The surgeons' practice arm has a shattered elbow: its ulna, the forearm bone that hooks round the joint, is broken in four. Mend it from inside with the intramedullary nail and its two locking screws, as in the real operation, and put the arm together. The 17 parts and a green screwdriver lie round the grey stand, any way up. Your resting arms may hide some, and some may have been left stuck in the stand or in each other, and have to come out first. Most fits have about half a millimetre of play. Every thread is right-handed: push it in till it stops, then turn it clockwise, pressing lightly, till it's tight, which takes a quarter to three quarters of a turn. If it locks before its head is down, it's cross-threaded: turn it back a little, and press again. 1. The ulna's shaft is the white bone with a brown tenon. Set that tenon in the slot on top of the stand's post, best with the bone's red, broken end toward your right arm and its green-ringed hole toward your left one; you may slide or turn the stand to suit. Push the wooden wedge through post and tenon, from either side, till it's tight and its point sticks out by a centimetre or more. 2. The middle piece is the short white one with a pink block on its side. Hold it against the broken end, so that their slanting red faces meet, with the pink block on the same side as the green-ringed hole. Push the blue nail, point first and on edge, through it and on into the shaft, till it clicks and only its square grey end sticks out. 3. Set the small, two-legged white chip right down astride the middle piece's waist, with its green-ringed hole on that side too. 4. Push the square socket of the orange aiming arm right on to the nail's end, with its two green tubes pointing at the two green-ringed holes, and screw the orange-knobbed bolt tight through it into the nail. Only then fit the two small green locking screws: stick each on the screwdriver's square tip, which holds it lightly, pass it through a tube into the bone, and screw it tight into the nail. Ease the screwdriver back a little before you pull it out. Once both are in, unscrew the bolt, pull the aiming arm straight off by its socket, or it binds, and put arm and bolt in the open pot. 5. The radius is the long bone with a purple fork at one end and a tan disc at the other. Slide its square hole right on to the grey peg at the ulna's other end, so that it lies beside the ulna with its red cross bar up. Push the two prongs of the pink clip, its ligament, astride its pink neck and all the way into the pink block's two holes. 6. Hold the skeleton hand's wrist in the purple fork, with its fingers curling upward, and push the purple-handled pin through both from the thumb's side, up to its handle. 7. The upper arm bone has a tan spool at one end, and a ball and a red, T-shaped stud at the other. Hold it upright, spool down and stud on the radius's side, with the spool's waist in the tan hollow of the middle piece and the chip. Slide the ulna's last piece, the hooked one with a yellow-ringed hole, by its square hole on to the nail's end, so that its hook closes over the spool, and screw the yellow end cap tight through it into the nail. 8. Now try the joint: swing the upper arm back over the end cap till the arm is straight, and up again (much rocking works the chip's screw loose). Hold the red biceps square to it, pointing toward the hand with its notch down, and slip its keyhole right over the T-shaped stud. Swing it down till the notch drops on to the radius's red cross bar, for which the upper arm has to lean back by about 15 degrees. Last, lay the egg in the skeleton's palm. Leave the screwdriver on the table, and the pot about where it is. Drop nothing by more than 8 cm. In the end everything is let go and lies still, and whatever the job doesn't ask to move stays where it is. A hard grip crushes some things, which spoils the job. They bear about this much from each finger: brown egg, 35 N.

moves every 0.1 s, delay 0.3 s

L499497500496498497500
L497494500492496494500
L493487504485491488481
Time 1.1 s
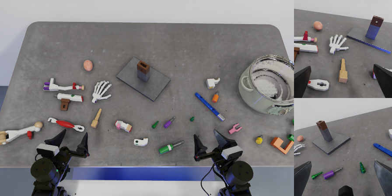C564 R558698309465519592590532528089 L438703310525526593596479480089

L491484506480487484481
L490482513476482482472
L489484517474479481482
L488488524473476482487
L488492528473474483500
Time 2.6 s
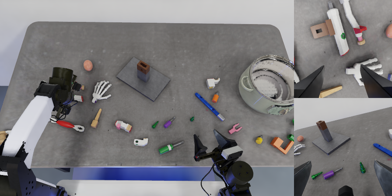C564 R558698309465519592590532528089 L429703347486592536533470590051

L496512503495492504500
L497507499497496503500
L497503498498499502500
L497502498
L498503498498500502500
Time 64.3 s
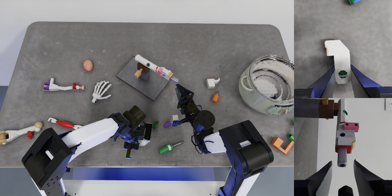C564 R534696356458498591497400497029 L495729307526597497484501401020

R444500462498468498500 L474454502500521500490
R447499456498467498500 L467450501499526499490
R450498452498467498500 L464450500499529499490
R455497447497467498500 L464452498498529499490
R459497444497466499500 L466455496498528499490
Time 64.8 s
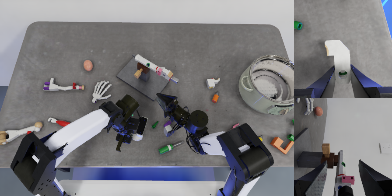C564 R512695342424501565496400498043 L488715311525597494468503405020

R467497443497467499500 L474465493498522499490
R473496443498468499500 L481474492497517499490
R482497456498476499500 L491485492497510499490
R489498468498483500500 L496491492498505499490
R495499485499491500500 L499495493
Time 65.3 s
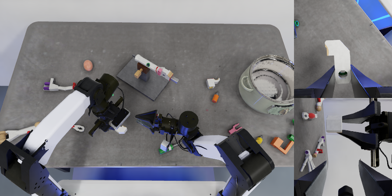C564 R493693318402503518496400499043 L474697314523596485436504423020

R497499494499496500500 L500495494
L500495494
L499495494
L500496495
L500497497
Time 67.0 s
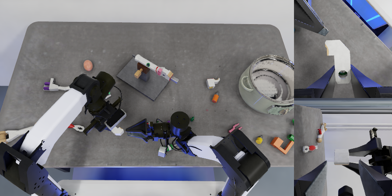C564 R485693307400503496497400500043 L473694312523596482431503427020

R492501500500500500500
R492500500
R493500501
R495501501
R495501501
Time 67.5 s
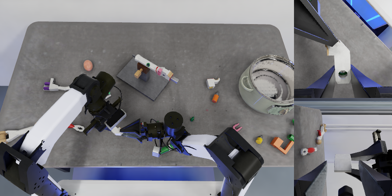C564 R480693307400503496497400500043 L473694312523596482431503427020

R495501500
R496500500500500500460
R499500501499500500460
R500500501499500500470
R500500501500500500478
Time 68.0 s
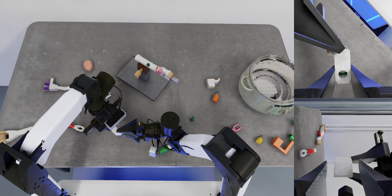C564 R478693307400503496497400500037 L473694312523596482431503427020

R500500502500501500478
R500500502500501500478
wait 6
L500500500500500500514
L500500500500500500514
L500500500500500500512
hold
hold
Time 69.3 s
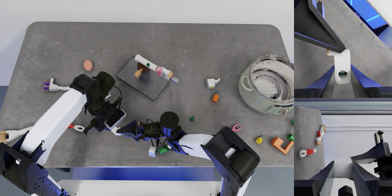C564 R478693307400503496497400500023 L473693312523596482431503427025

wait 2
L499496501
L498492502
L496485503
L494481503
R508499501 L494484502
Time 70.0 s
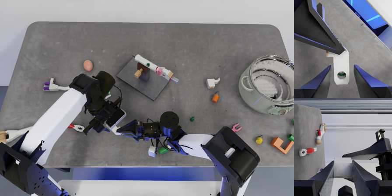C564 R478694308400504497496400500023 L473692312523596482431503427032

R515499502499500499490 L495489501
R521496511495502498490 L497495500
R522493519490504496490
R516486533482509494490
R507479542476512493490 L499502501
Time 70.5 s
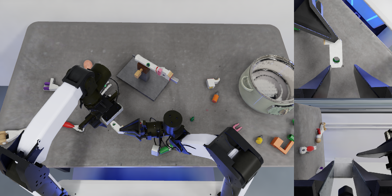C564 R481692309400504497496400501023 L471685314524596483431504427032

R505474546472515492490 L499502501
R507473545470516491490
R512470539469517492490
R516469534469518492490
R522469527469519493490
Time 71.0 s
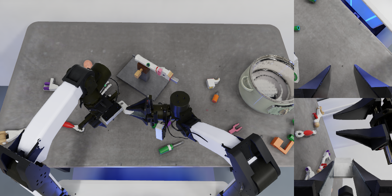C564 R487681326401513511491405529023 L471685314523596482431503428032

R526470523469519493490
R528480524468521494490
R528490527468523495490
R529506535467525495490
R530516541466526496490
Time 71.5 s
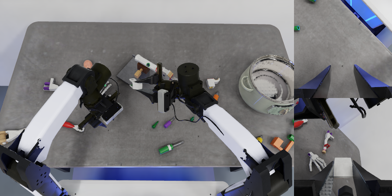C564 R495664342410531529497428569023 L471685314523596482431503428032

R533523542466528497490
R535524539467529498490
R535522534471528498490
R535522529473527498490
R527517520480521499490
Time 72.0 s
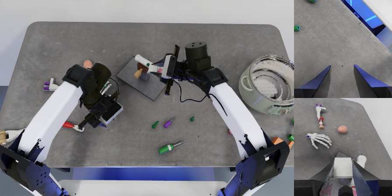C564 R510668360427555541528469591023 L471685314523596482431503428032

R520513513485516499490
R510505506493508500490
R504501503497503500490
hold
hold
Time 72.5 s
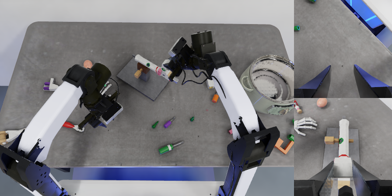C564 R523676370443571542557497582023 L471685314523596482431503428032

hold
R499499502
hold
hold
hold
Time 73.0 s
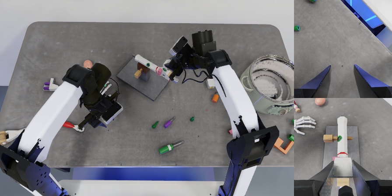C564 R524676371444571542558498581023 L471685314523596482431503428032

hold
R500501500
R500503500
R500506499500499501490
R501508499
R500508499
R500506499
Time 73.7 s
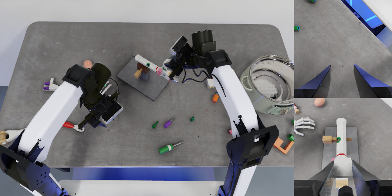C564 R523676371444571542558498581023 L471685314523596482431503428032

R500505498
R500505498
R500505499
R499505499
R499505499
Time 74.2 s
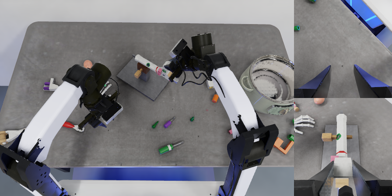C564 R524680371443571542558499581023 L471685314523596482431503428032

R500506498
R500504498
R500503499
hold
hold
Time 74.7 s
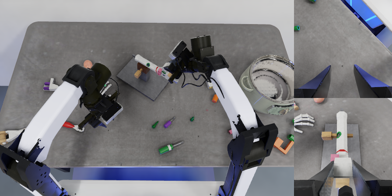C564 R523682371443571542558499581023 L471685314523596482431503428032

hold
hold
hold
hold
hold
R500501499
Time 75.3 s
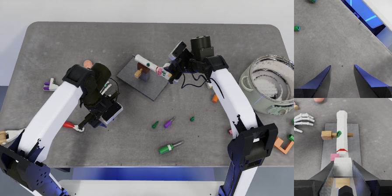C564 R523682371443571542558499581023 L471685314523596482431503428032

R500502500
R500505500
R500508500
R500510501
R500509501
R500505501
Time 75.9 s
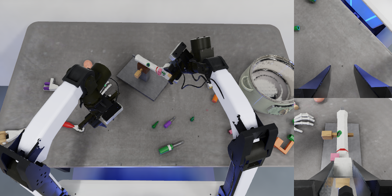C564 R523683371443570542558499582024 L471685314523596482431503428032

R500506501
R500507501
R500506501
R500505501
R500506501
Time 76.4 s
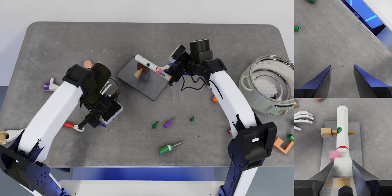C564 R523687371443571542558499582024 L471685314523596482431503428032

R500506501
R500505501
R500503501
R500502501
R501502501
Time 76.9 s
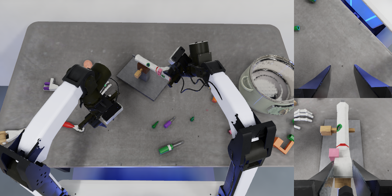C564 R523689371442570542558499582024 L471685314523596482431503428032

R501503501
R500502500
R500502501
R501502501
R501502500
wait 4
R501500500
R500499500
hold
hold
R500499500500500500514
R500499500500500500514
R500499500500500500512
R499496500
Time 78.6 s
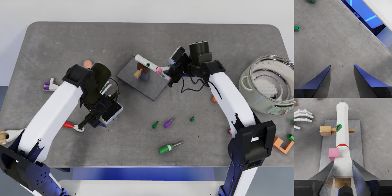C564 R523689371442570542558499582024 L471685314523596482431503428032

R499495500
R499496500
R499497499
R502494498
R505492497
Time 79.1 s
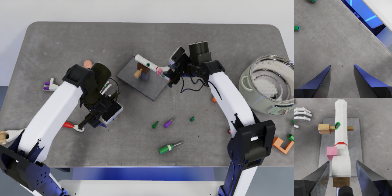C564 R524690371443571542558499581036 L471685314523596482431503428032

R516490494499501500500
R524488493499502500500
R539492494497506499500
R549499495496509498500
R558506493494511498500
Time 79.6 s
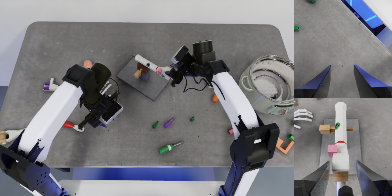C564 R527686370443570542559499581036 L471685314523596482431503428032

R561508492493512498500
R562508489493513499500
R561508486493514499500
R560507481492514500500
R559506478492514501500
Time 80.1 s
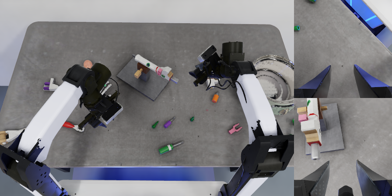C564 R553684368452574547572503569036 L471685314523596482431503428032

R557506473492514501500
R556506471493514501500
R553506467493515502500
R551506464492515502500
R548506459492516503500
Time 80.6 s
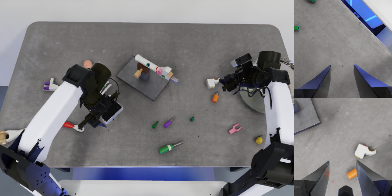C564 R582686358464579549587509549036 L471685314523596482431503428032

R546506456493516504500
R542505453493517505500
R538505452493517505500
R537507455493518505500
R537510459492519505500
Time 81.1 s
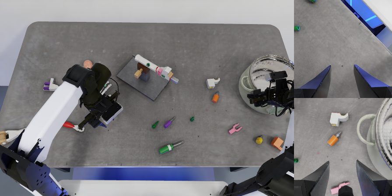C564 R607687340475583550596516522036 L471685314523596482431503428032

R542516472491519504500
R548522481490520502500
R554526487490521501500
R557527489491522500500
R557528488491522499500
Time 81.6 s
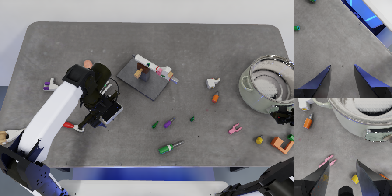C564 R626692323484587546597523490036 L471685314523596482431503428032

R556529485490522499500
R553528483491521499500
R549528481492519500500
R536522484494515500500
R525516487495511500500
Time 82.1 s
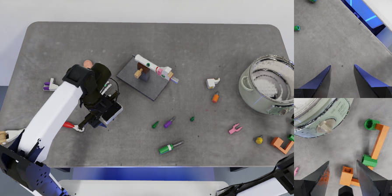C564 R652705316497593536588520456036 L471685314523596482431503428032

R512508494497506500500
R505504497498503500500
R501502498
R501501498
R500501499
